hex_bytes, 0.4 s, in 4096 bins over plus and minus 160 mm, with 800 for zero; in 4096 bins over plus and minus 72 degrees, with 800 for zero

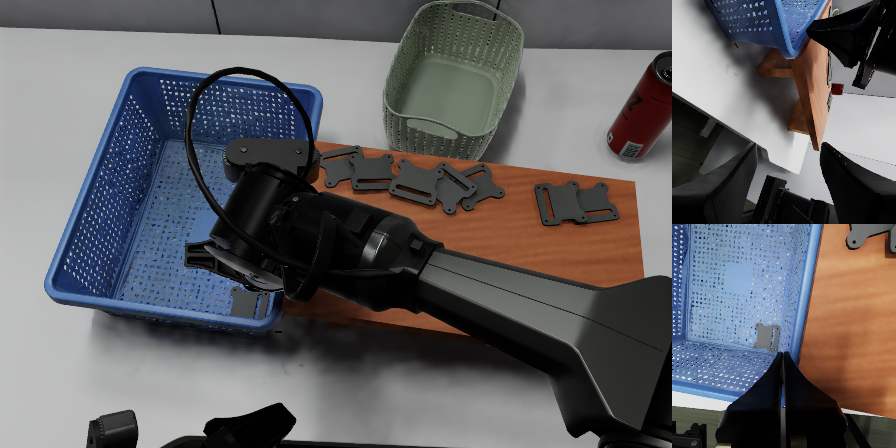R -61 558 260, -8 95 30, 100 8 2, 0. L -55 547 97, 64 45 62, 31 -89 33, 57. Camera 691, 0 88 48, 100 0 0

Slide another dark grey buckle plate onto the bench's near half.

95F9DD7A58BA8235BF9AC8008008008008008006C3
